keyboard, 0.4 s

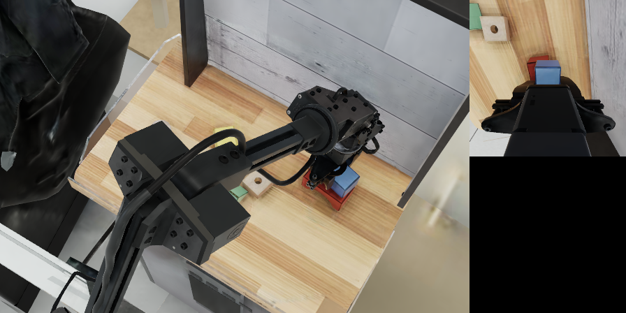R 126 800 326, 1 100 0, 72 -1 70, 28. Camera 855, 0 92 40, 100 0 0

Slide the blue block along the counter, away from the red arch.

> r13 s5 x11
